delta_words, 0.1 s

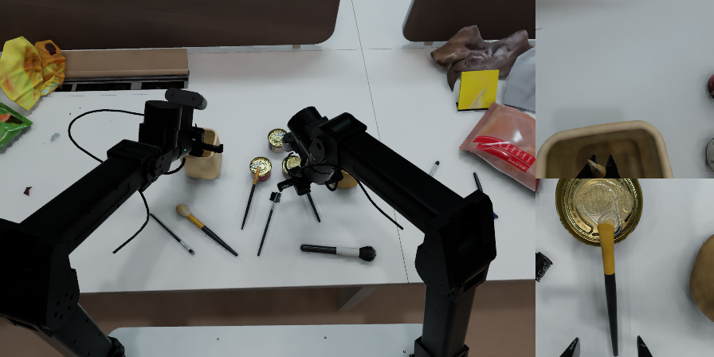R 94 773 377, -7 99 13, 92 1 39, 31. L -159 723 477, 22 70 68, 96 -3 -28, 6. Camera 849, 0 89 45, 100 0 0

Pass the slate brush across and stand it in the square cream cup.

R left 1 down 10 open 1 L right 0 open 14
